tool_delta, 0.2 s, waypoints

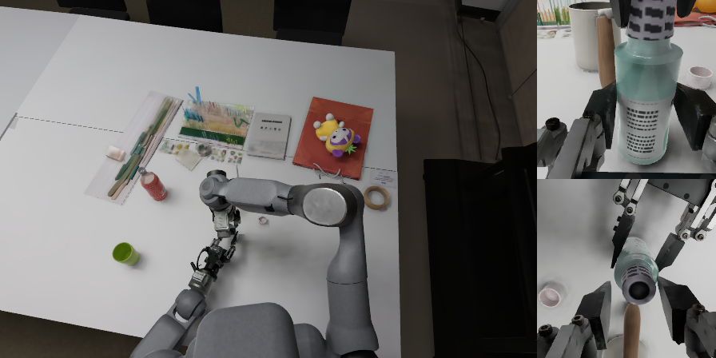R -159 1121 389, 0 100 0, -99 0 -12, 39. L -161 1181 391, 38 18 91, 92 0 -38, 41. Camera 1238, -2 89 46, 100 2 0

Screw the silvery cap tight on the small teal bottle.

R501501498500501455498 L500500500500500500488
